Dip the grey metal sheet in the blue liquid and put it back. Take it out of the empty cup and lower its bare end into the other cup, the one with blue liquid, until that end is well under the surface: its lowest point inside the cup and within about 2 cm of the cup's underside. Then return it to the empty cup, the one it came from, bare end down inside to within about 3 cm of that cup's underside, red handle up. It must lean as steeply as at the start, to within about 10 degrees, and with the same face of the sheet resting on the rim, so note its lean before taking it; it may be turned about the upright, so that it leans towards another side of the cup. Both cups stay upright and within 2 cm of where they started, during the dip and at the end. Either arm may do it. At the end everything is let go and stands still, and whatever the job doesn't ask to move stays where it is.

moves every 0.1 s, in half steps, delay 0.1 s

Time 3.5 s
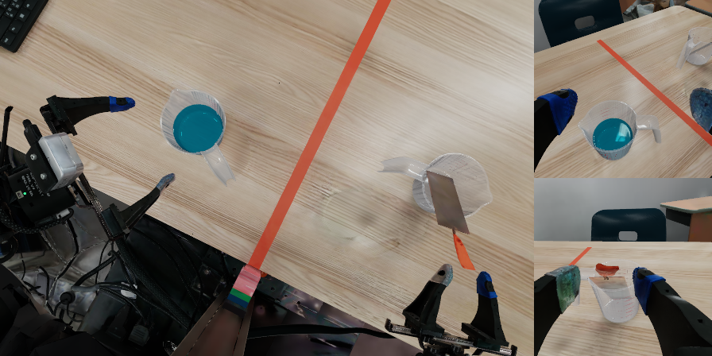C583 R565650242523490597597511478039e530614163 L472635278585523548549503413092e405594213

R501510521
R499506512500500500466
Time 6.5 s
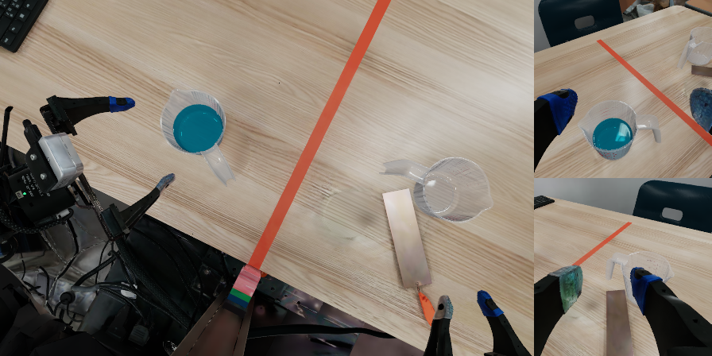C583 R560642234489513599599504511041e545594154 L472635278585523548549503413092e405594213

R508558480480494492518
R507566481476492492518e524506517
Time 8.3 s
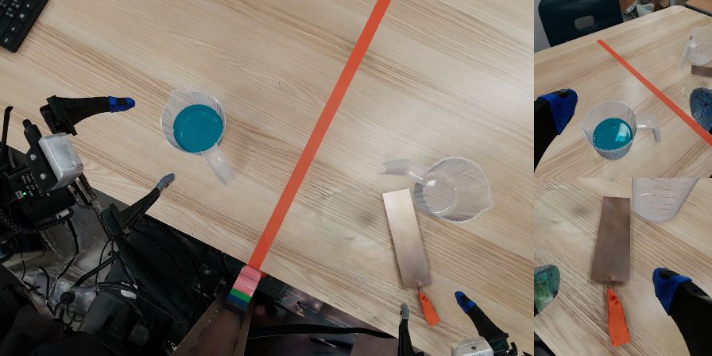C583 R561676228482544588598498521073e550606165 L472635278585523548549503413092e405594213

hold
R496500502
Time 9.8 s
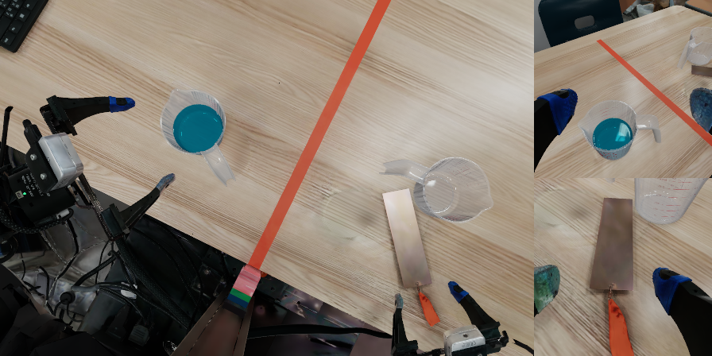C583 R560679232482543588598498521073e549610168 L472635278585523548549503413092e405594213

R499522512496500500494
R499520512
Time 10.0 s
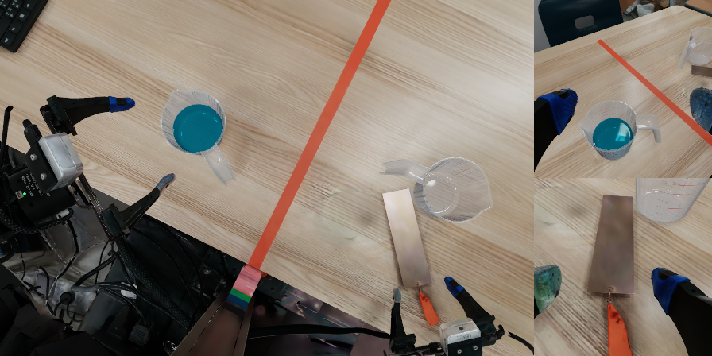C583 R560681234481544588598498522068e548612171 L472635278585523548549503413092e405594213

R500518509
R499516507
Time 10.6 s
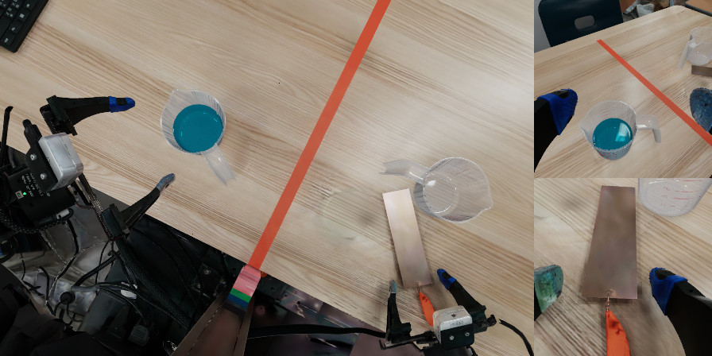C583 R559686236481545588598499522068e547615175 L472635278585523548549503413092e405594213

R502508499499500498460
R502502499500500500460
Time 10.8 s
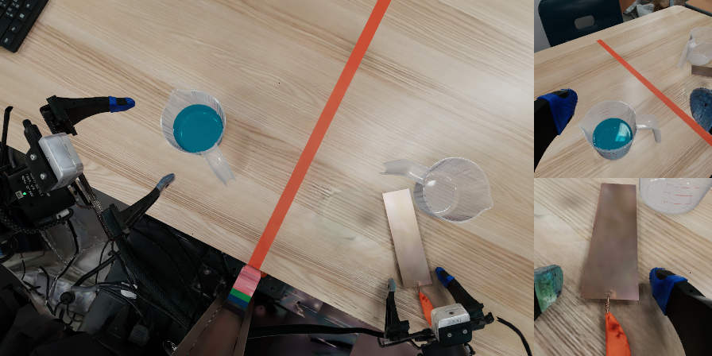C583 R559687236481545587598499522060e547616176 L472635278585523548549503413092e405594213

R502500499500500500460
R502500499499502498460
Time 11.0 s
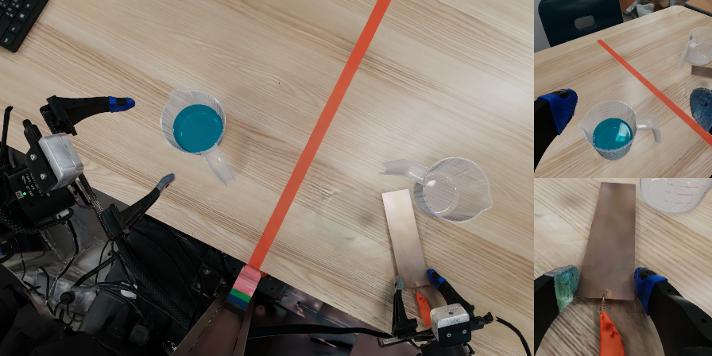C583 R559687236481544588598499522043e547616176 L472635278585523548549503413092e405594213

R502500499499502498460
R502500499500500500460
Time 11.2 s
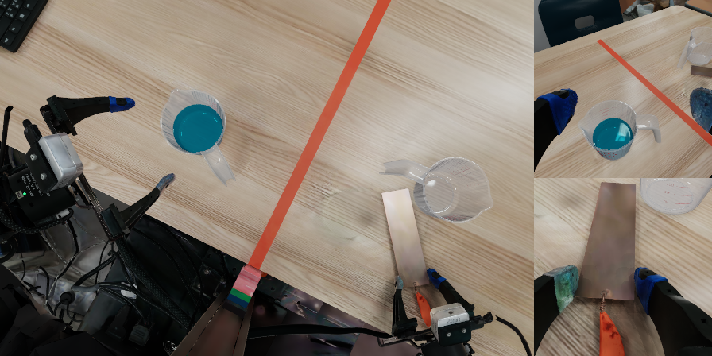C583 R559687236481545587598499522043e547616176 L472635278585523548549503413092e405594213

hold
R504502498
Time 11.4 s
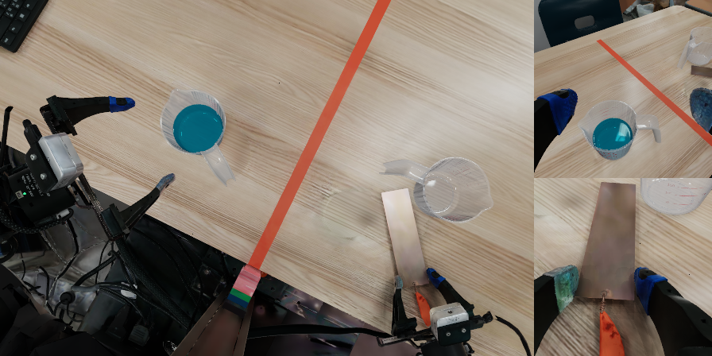C583 R559687236481545588598499522043e547616176 L472635278585523548549503413092e405594213

hold
hold
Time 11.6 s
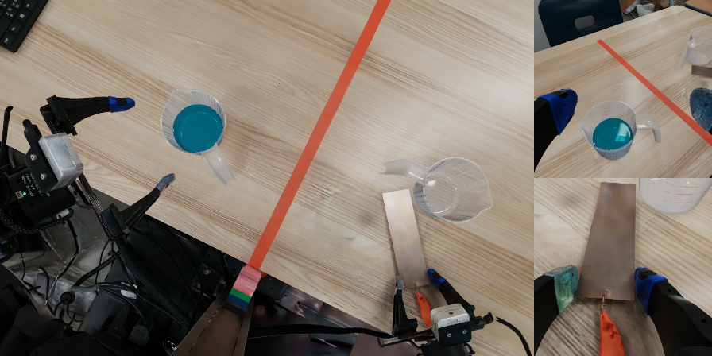C583 R559687236482544588598499521043e547616176 L472635278585523548549503413092e405594213

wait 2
R501494488
R499486480500498500490
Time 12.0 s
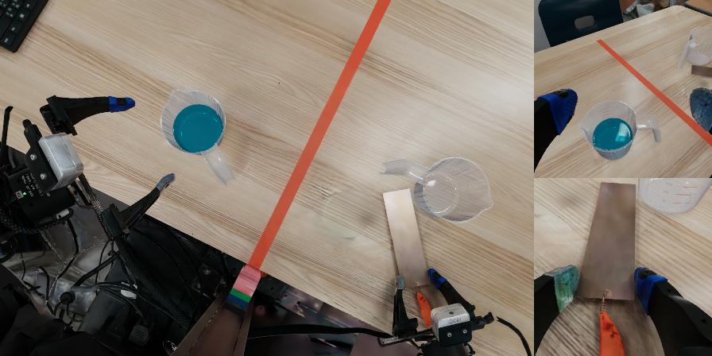C583 R559686236481544588598499522043e547615175 L472635278585523548549503413092e405594213

R499474470497494504490
R505460464497492504490
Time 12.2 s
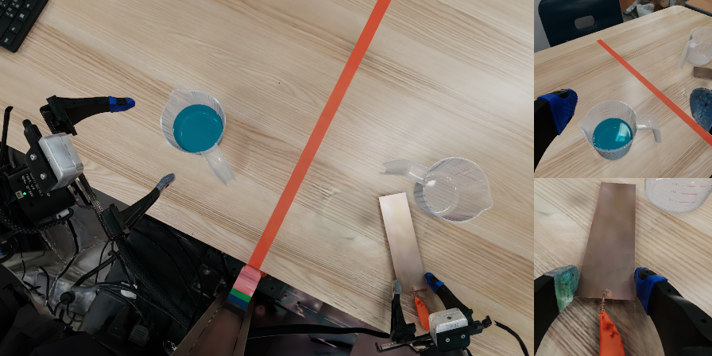C583 R558685233479545587597501524043e548613173 L472635278585523548549503413092e405594213

R505472478498494501490
R501490493
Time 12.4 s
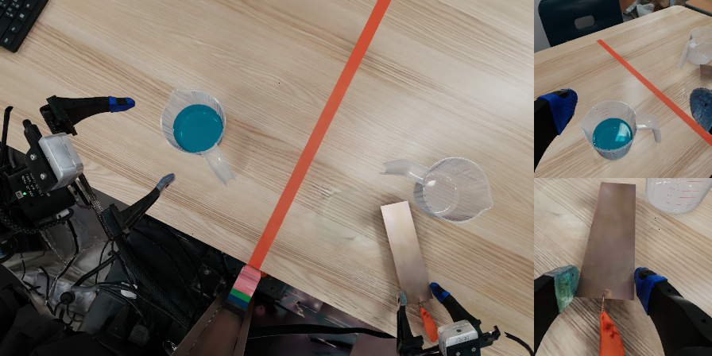C583 R559682230476546586597501526043e549611170 L472635278585523548549503413092e405594213

R499496503
hold
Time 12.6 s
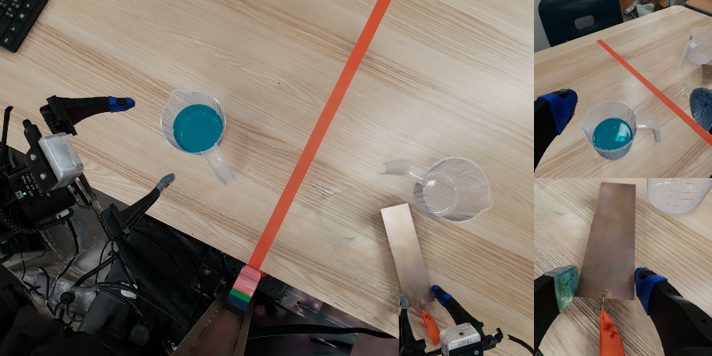C583 R559681230476546586596501526043e549610170 L472635278585523548549503413092e405594213

hold
R504498498
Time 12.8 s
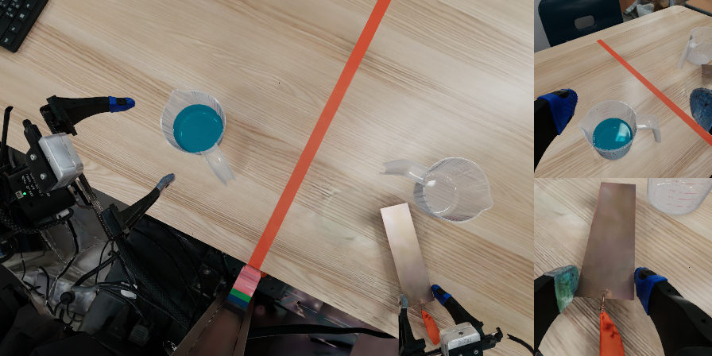C583 R558681230476546586596501526043e550610170 L472635278585523548549503413092e405594213

hold
R494476501497490499490 L491504500
R483454502494480496490 L483508502
R474438515495474494490 L475510503
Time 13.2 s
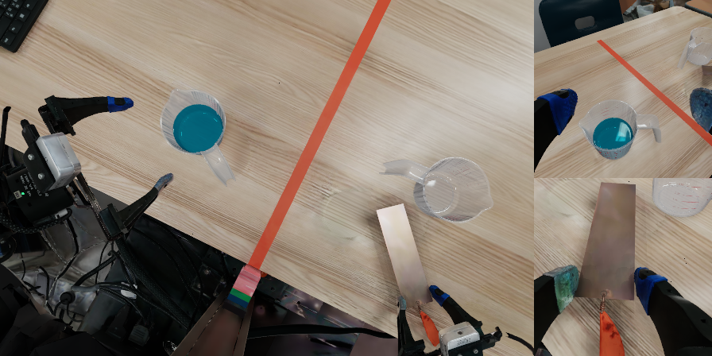C583 R557679230473548584595502530043e551608168 L471636278585522548549503413092e405594213

R464436526494470496490 L472510502
R468450522496476497490 L480508501
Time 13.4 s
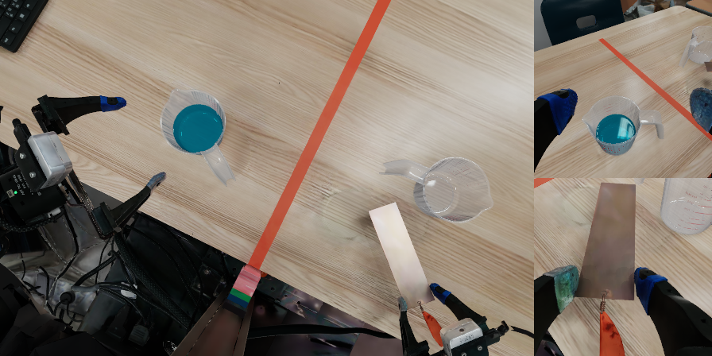C583 R555673231466551579592501539043e554602166 L468636279585522548549502413092e405593213

R468456526496478497490e535460508 L480508501
R457460532492476497490e538460515 L479508501
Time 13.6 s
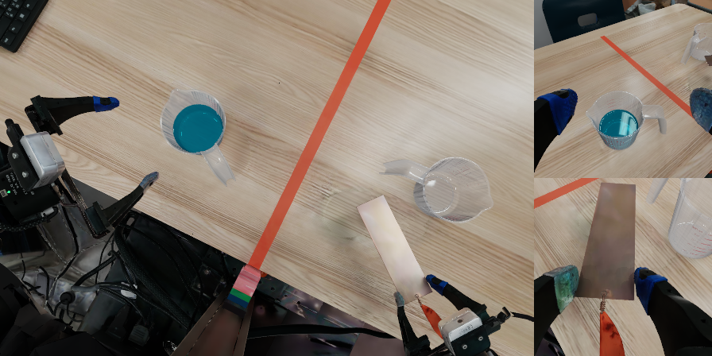C583 R551668234459553574588502547043e558597166 L466637279585522548549503413092e405593213

R458458533496474495490 L479510501
R456460539496478495490 L483508502e491490513
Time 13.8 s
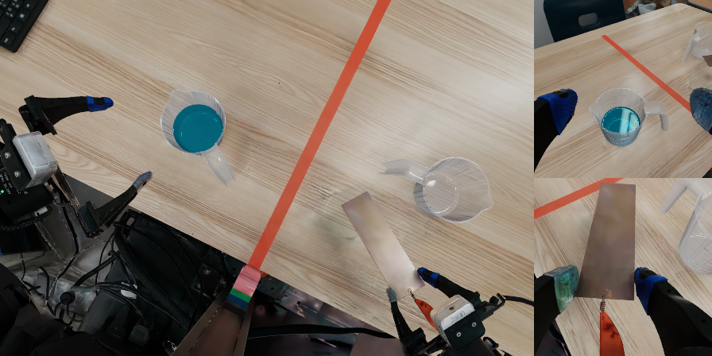C583 R547664238454555569584501555043e560594167 L464638279584522549549503413092e404592214

R450464540493478495490 L485506501e490488516
R447458546496476495490 L487508500
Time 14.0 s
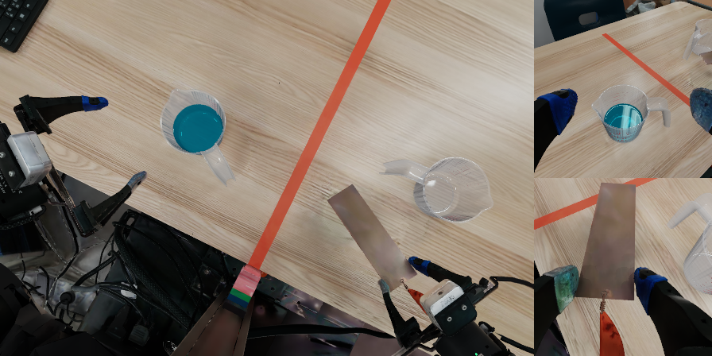C583 R544662240452559565581502559043e562594168 L463638279585523548549503413092e404592215

R447462546496478495490e517502527 L491506500
R446466544497480493490e517508532
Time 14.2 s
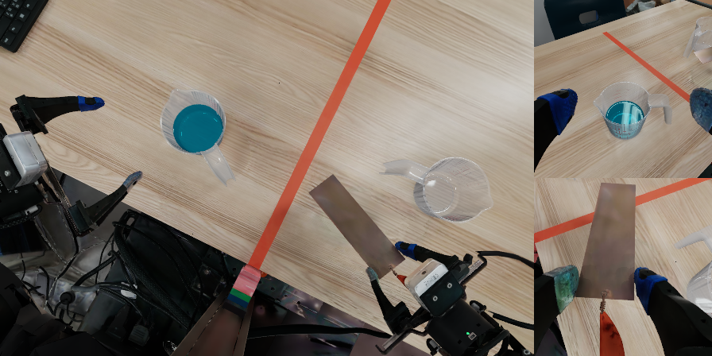C583 R538658245448561560576502565043e563594170 L461639279585523548549503413092e403591216

R446468539494480492490
R443468543495482494490
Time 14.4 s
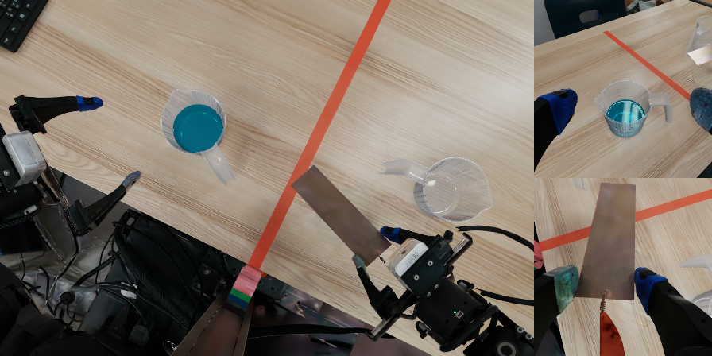C583 R534656249446565554572502570043e564596173 L461639279585523548549503413092e403591216

R437468544497482495490
R439470543497484493490e505530553
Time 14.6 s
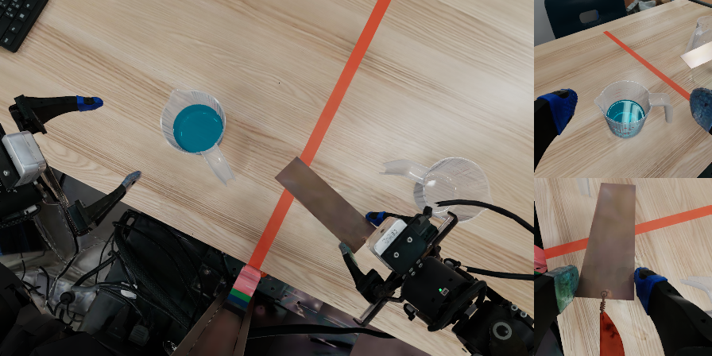C583 R527652254444568548566502575043e564600178 L461639279585523548549503413092e403591216

R440474542494486492490e506528564
R442476541493486490490
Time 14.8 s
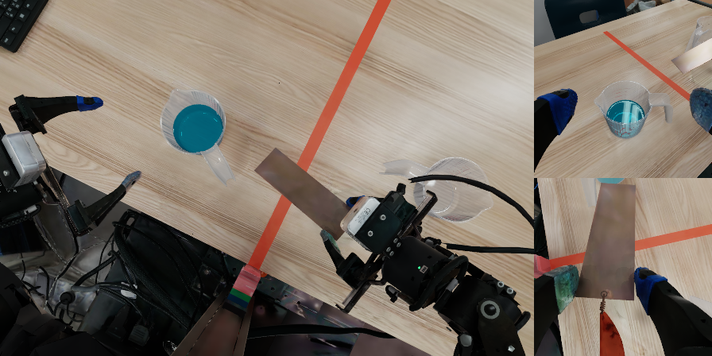C583 R522651257444570544563502577043e564603183 L461639279585523548549503413092e403591216

R438476541493488490490
R438478541494490487490
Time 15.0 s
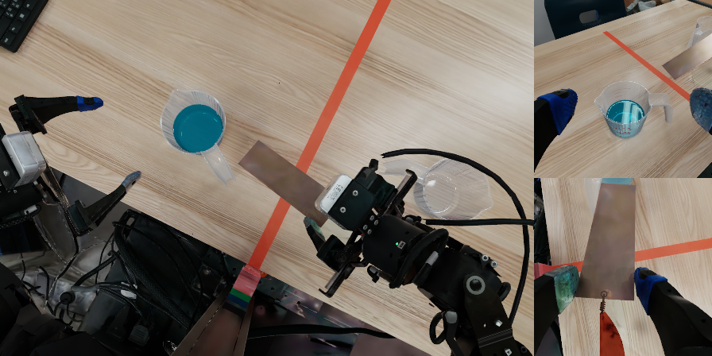C583 R516649261445574539560502580043e563607190 L461639279585523548549503413092e403591216

R439482538492492488490
R447484532493494490490
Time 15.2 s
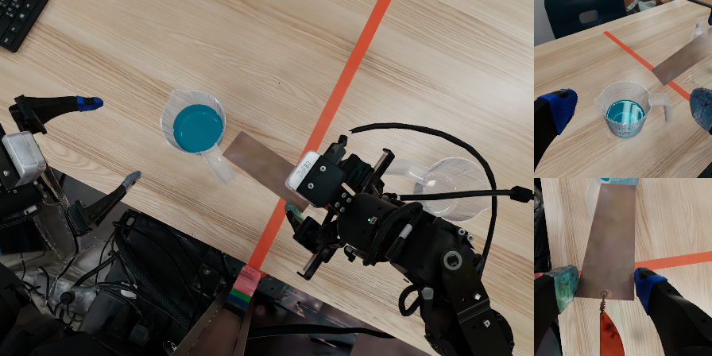C583 R510647265448578535558502582043e561611198 L461639279585523548549503413092e403591216

R463490525494496492490e487506560
R472496520494498492490e489500552
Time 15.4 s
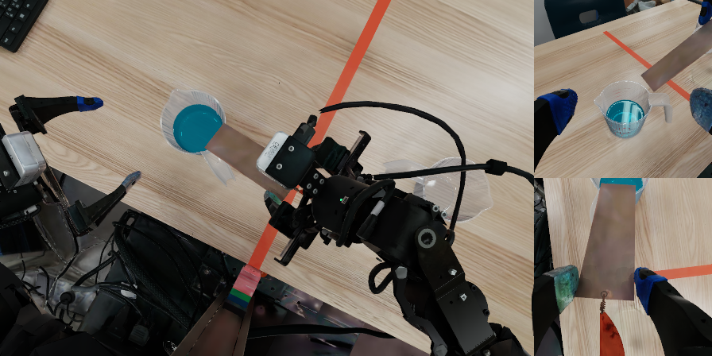C583 R504645268450581532556502583043e558613207 L461639279585523548549503413092e403591216

R477498518495498489490
R478498515495498494490
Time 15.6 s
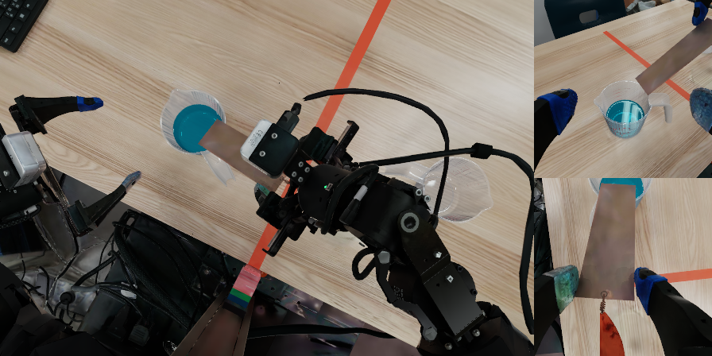C583 R502645270453583530555502583043e557613211 L461639279585523548549503413092e403591216

R484498512496500495490
R487500511497502495490
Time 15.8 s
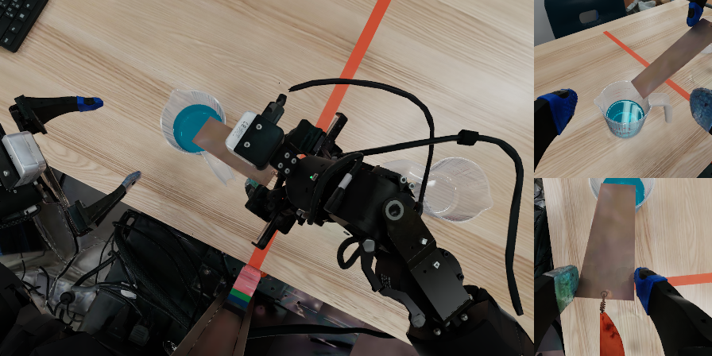C583 R500645271454584528555502583043e555613214 L461639279585523548549503413092e403591216

R486500509497500495490
R488500508496500495490e503484530
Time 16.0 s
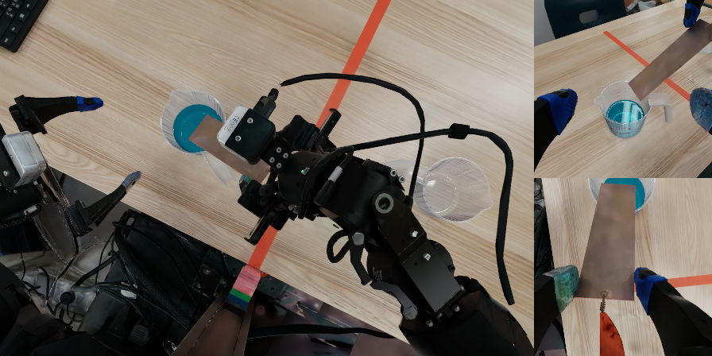C583 R499645272455585528555502583043e555613216 L461639279585523548549503413092e403591216

R489498510496500495490e506478530
R492498511
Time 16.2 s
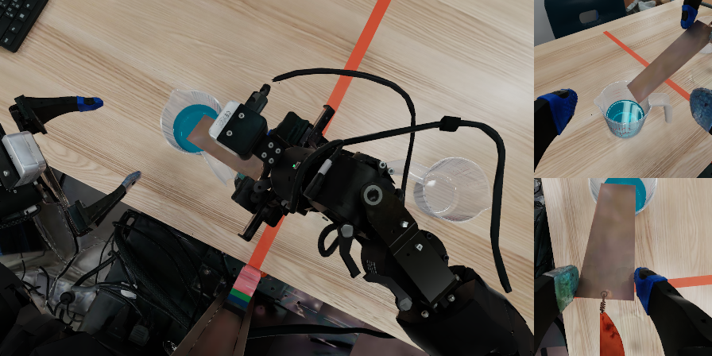C583 R498645273457586526555502583043e554612219 L461639279585523548549503413092e403591216

R494500505
hold
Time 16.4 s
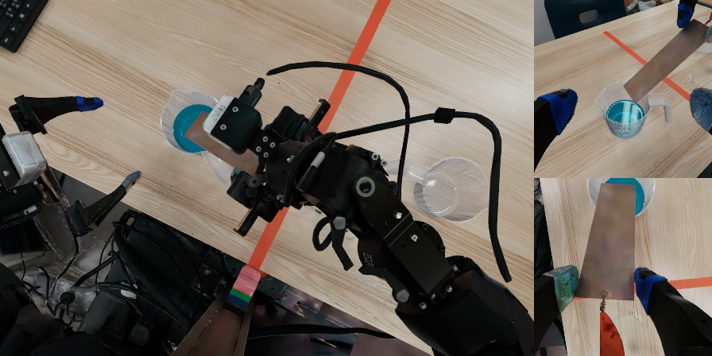C583 R497644274457587526555502584043e554611221 L461639279585523548549503413092e403591216

Re505490506
Re505490506
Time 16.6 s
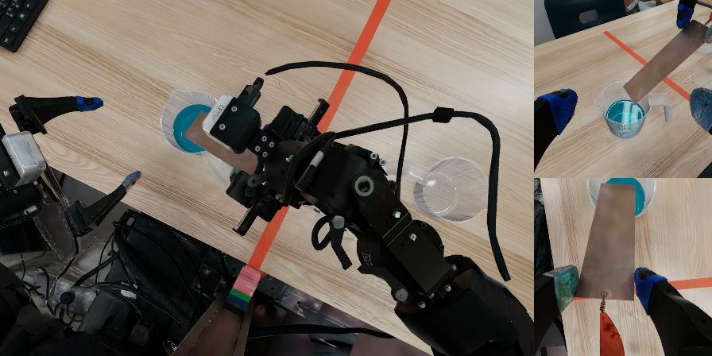C583 R496645274457587526555502584043e554611221 L461639279585523548549503413092e403591216

hold
R503500501
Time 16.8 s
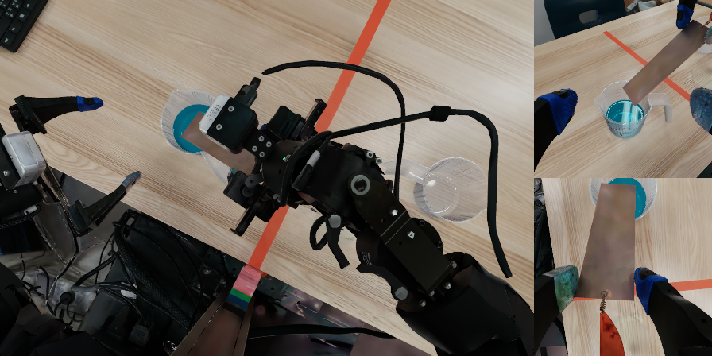C583 R496644274457587525554502584043e555610222 L461639279585523548549503413092e403591216

R503500501
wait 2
R493510508496500491490
R484518517490500483490
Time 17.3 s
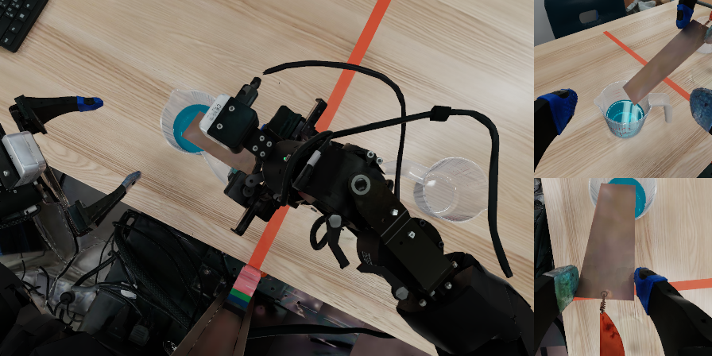C583 R496645274458587525555502583043e554610223 L461639279585523548549503413092e403591216

R467528525485500478490
R469536528484500477490
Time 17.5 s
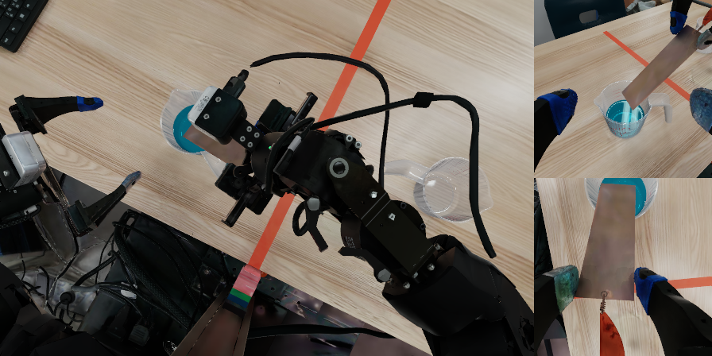C583 R494647276464591521555503583043e550610228 L461639279585523548549503413092e403591216

R477526518488500484490e464484546
R486522513491500486490e474484533
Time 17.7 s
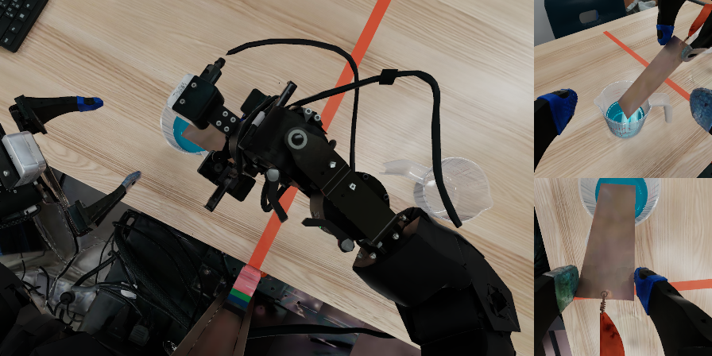C583 R491651278471594516555503583043e545609233 L461639279585523548549503413092e403591216

R487524515493500486490
R483524510492500488490
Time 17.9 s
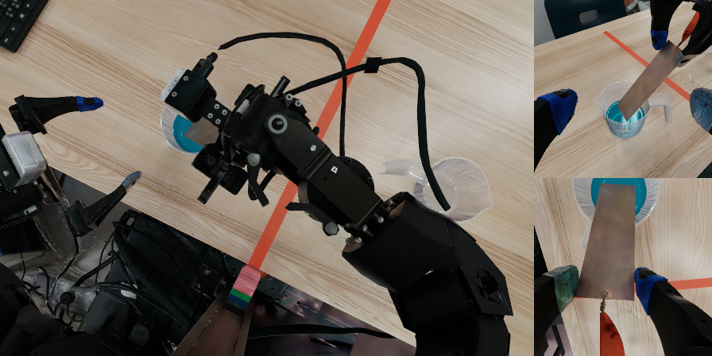C583 R490653279475596513556503583043e543607236 L461639279585523548549503413092e403591216

R488520508493500490490
R493516508496500491490
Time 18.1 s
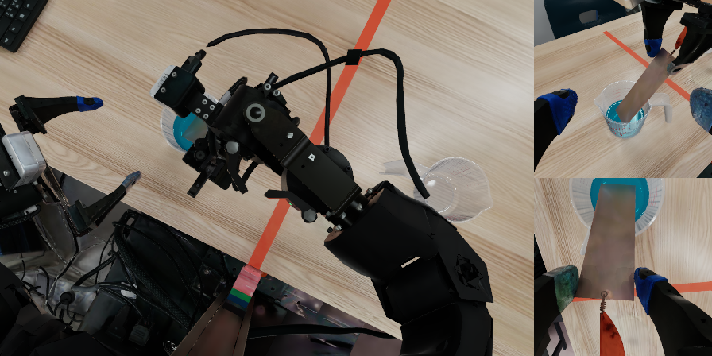C583 R488655280479597511556503583043e539607239 L461639279585523548549503413092e403591216

R494512505497498495490
R494510505497498495490
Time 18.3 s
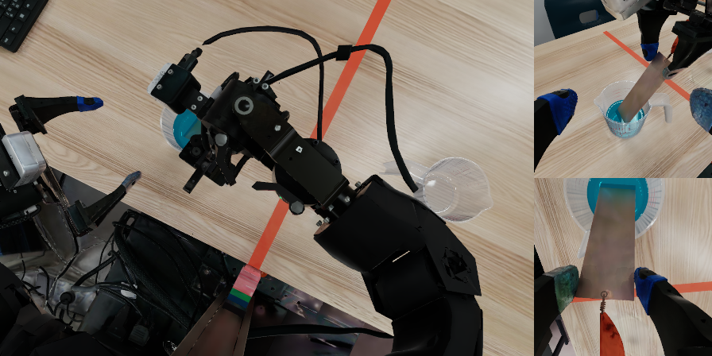C583 R487657281481598509556503583043e537607240 L461639279585523548549503413092e403591216

R494512505497500495490
R489510505497498495490
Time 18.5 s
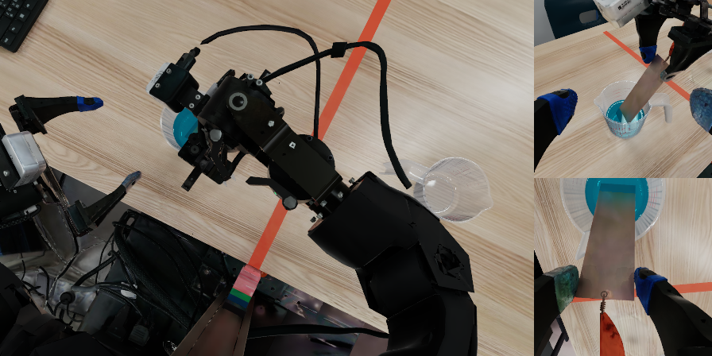C583 R487658282483598508557503582043e535607240 L461639279585523548549503413092e403591216

R493510503497498495490
R495504503
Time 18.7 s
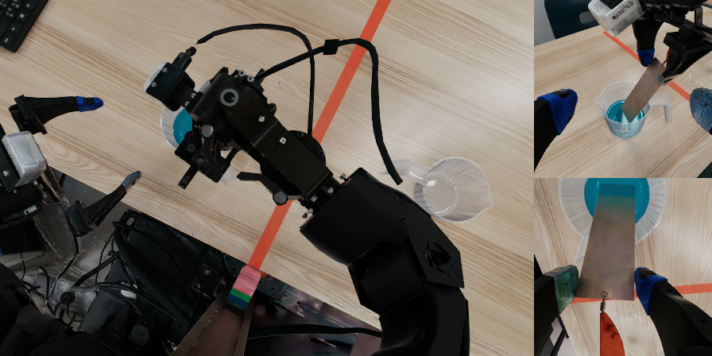C583 R486659282485599507556503583043e534606241 L461639279585523548549503413092e403591216

hold
hold
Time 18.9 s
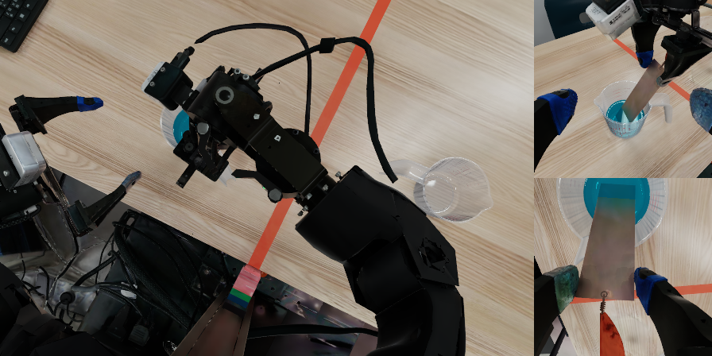C583 R486660282486599506557503582043e533606241 L461639279585523548549503413092e403591216

hold
hold
hold
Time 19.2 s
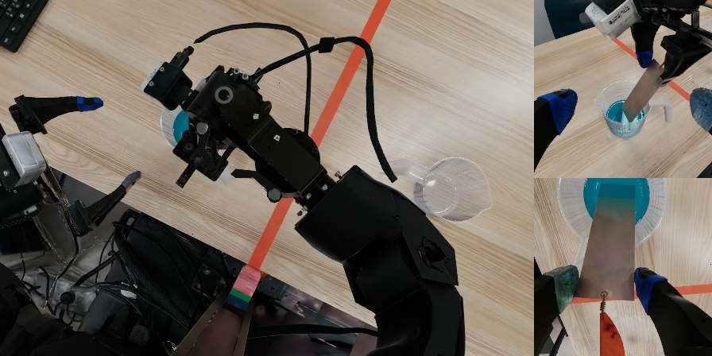C583 R486660282486599506556503583043e533606242 L461639279585523548549503413092e403591216

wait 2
R512478492506500508490
R523456484513498518490
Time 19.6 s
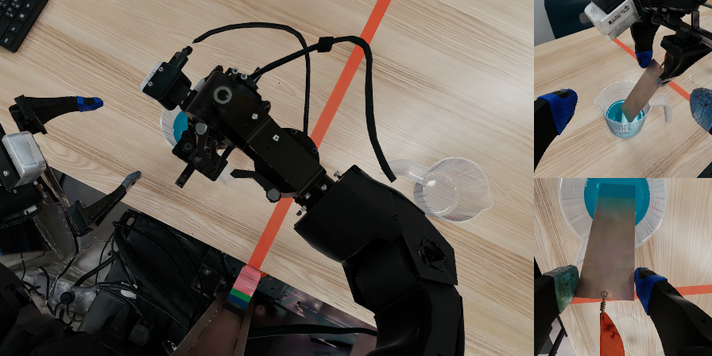C583 R486659282485599507555502583043e534606241 L461639279585523548549503413092e403591216

R538442477519498526490
R542436471522498532490
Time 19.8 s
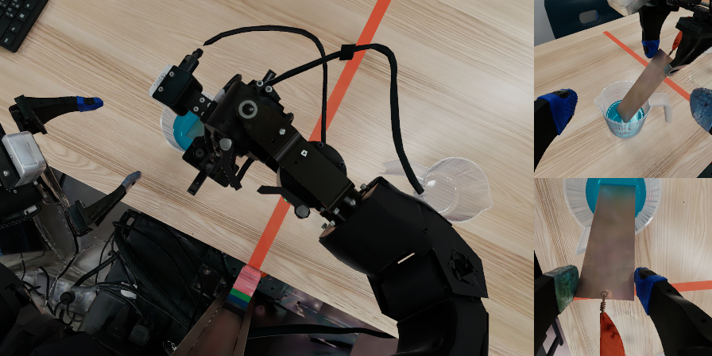C583 R490654281479597513555501584043e541607238 L461639279585523548549503413092e403591216

R544448463520500532490
R547462460518500529490
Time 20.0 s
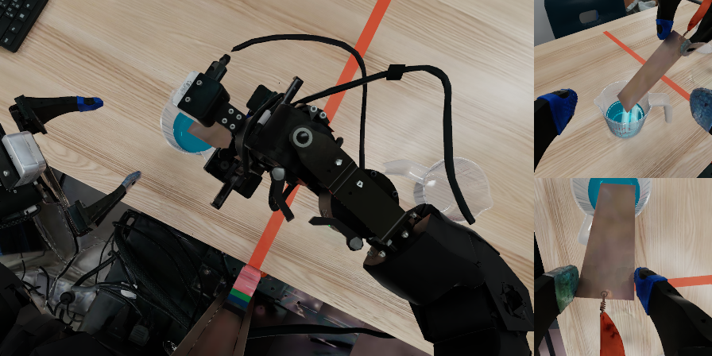C583 R494648278468593520555500584043e550607231 L461639279585523548549503413092e403591216

R537476467512500521490
R543482468509504514490
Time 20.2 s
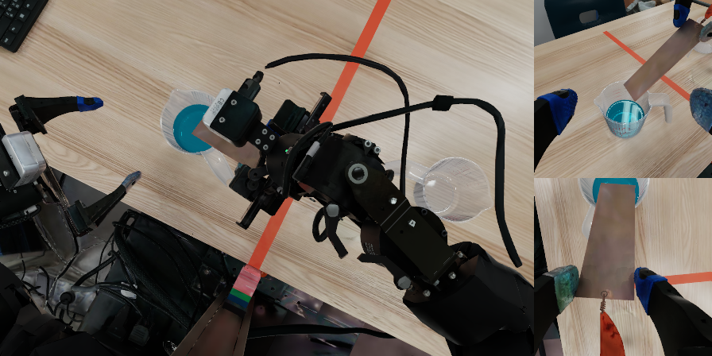C583 R500645275461588526555500584043e557607223 L461639279585523548549503413092e403591216

R549486463508508512490
R562490459504512509490
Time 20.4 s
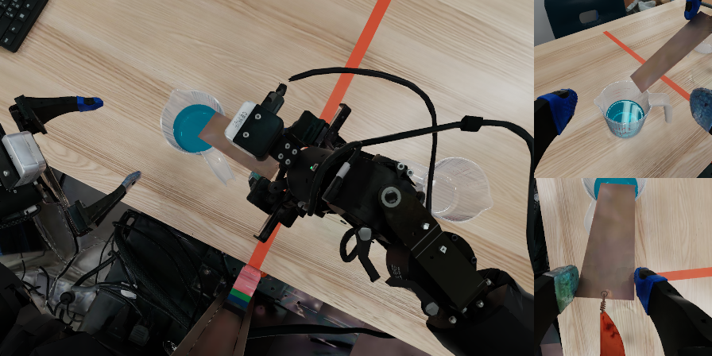C583 R504643272457585529556500583043e562606216 L461639279585523548549503413092e403591216

R535492472503506505490
R537492475501510502490
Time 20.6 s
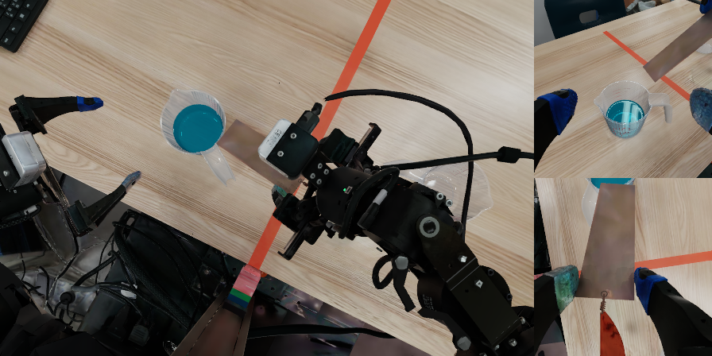C583 R510643268456584532559500581043e565604209 L461639279585523548549503413092e403591216

R547490468501516502490
R567492463499520498490
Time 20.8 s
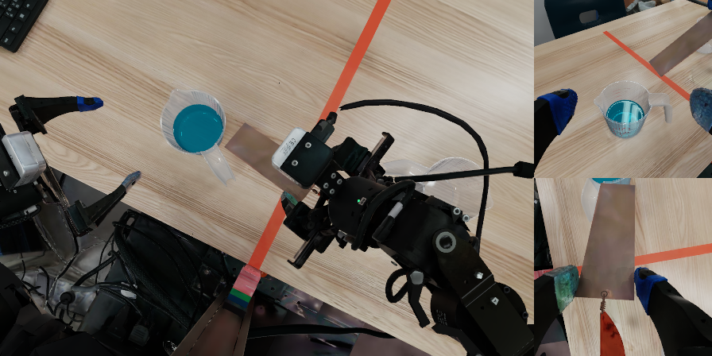C583 R514642266457584534562500579043e567602204 L461639279585523548549503413092e403591216

R537494475498512501490
R540494476497514499490
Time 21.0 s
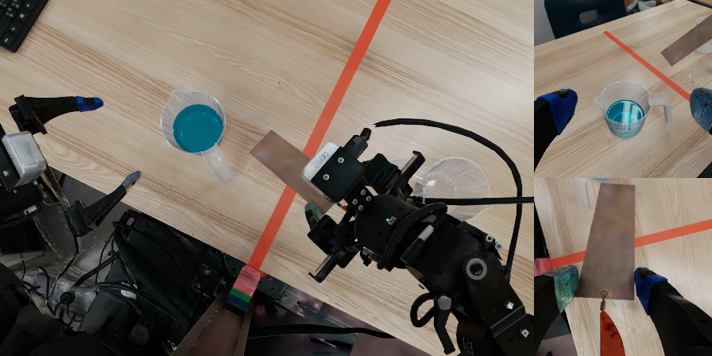C583 R520641263460584536567500574043e570599198 L461639279585523548549503413092e403591216

R551490471497520499490
R568492467495524494490
